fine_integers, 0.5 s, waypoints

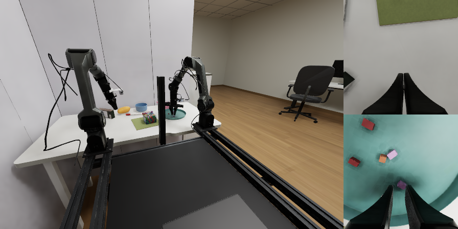R 300 -216 31, -2 -1 -100, -65 -76 2, 16. L 313 219 135, -1 -26 -97, -100 -5 2, 0. Camera -613 165 442, 85 -34 -39, -37 -93 0
29960,-21566,3112,29329,-10895,-261,1592,31313,21883,13492,21299,-20230,2554,0

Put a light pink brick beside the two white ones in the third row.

28097,-22134,3924,32321,-2437,6277,1630,31311,21882,13489,21298,-20232,2551,0
